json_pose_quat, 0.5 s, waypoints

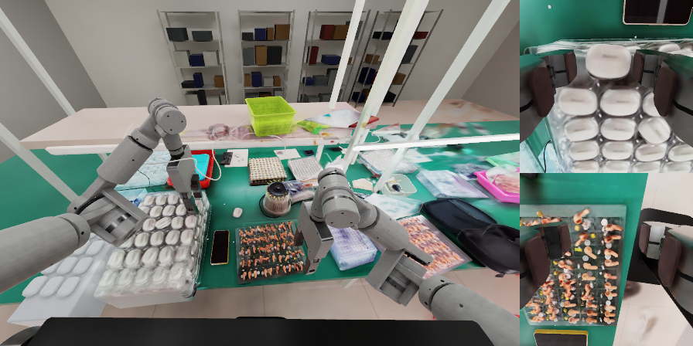R 368 -175 86, 0 0 -100, -99 -14 0, 101. L 565 304 189, 1 1 -100, -100 -6 -1, 86. Base. Camera 60 -1 818, 76 1 -65, 1 -100 0
{"right": {"position": [0.368, -0.175, 0.086], "rotation": [0.002, 0.754, -0.657, -0.001], "gripper": 0.101}, "left": {"position": [0.565, 0.304, 0.189], "rotation": [0.009, -0.729, 0.684, -0.001], "gripper": 0.086}, "base": [0.000, 0.000, 0.000]}

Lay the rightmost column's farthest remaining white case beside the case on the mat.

{"right": {"position": [0.367, -0.175, 0.086], "rotation": [0.003, 0.755, -0.656, 0.000]}, "left": {"position": [0.564, 0.303, 0.182], "rotation": [0.008, -0.731, 0.682, -0.001], "gripper": 0.065}, "base": [0.000, 0.000, -0.001]}
